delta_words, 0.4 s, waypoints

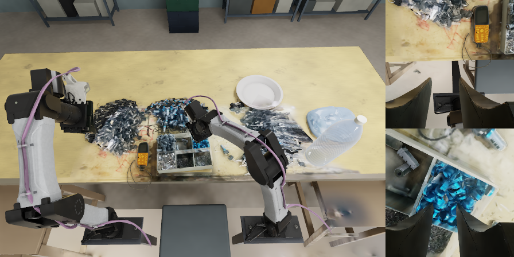R 13 832 460, -20 91 36, 86 -1 50, 29. L -369 579 361, 1 89 46, 100 0 -2, 35. Camera 895, -2 85 53, 100 2 0

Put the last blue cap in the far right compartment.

R right 105 up 15 away 94 tipaway 3 cw 15 tipleft 2 open 6 L right 0 tipaway 0 open 1
